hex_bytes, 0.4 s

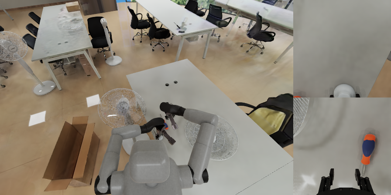R 188 1055 641, 23 94 25, -92 29 -25, 48. L 86 1162 504, 7 100 7, -71 10 -70, 50. Camera 1189, -3 76 65, 100 3 0

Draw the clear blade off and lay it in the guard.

80080080080080080052E7BC82265F8258337D043F
